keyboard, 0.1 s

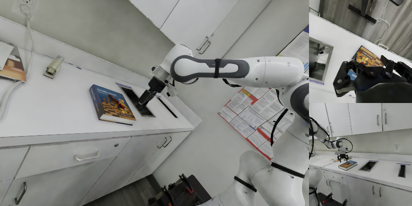R 115 279 691, 0 100 -1, -34 -1 -94, 88. Camera 404, 22 30 93, 81 -58 0

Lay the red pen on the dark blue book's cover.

> x1
